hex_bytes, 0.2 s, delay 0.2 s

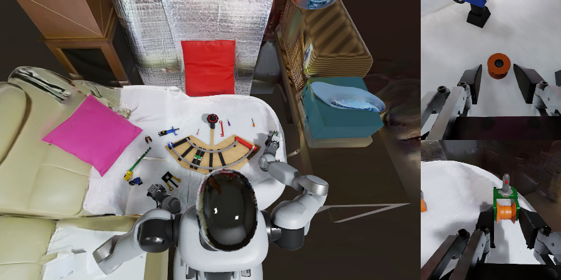R 437 1330 738, 37 44 82, 90 4 -43, 30. L -372 1375 390, -54 66 53, 61 -12 78, 44. Camera 1396, 0 88 47, 100 1 0

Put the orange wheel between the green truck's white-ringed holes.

7FE7F7806800800800FFC8018067FC7FA800806FFF
